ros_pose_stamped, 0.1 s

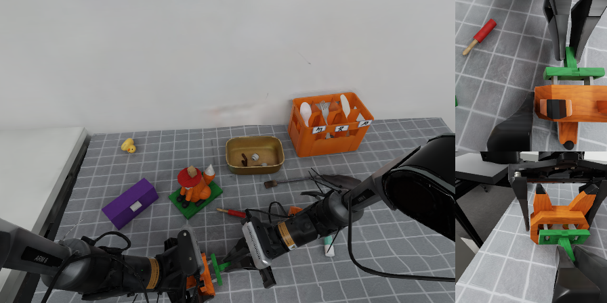R 188 57 44, -26 85 -46, 96 29 1, 10. L 170 116 36, 18 -58 -80, -96 -29 -1, 82. Camera 11 42 616, 66 2 -75, -1 -100 -3
right_pose: {position: {x: 0.1881, y: 0.0570, z: 0.0442}, orientation: {x: -0.505, y: -0.688, z: -0.313, w: 0.416}}
right_gripper: {position: 0.0104}
left_pose: {position: {x: 0.1702, y: 0.1156, z: 0.0363}, orientation: {x: 0.760, y: -0.567, z: 0.257, w: 0.188}}
left_gripper: {position: 0.0820}

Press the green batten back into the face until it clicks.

right_pose: {position: {x: 0.1854, y: 0.0636, z: 0.0403}, orientation: {x: -0.507, y: -0.691, z: -0.308, w: 0.414}}
right_gripper: {position: 0.0000}
left_gripper: {position: 0.0413}
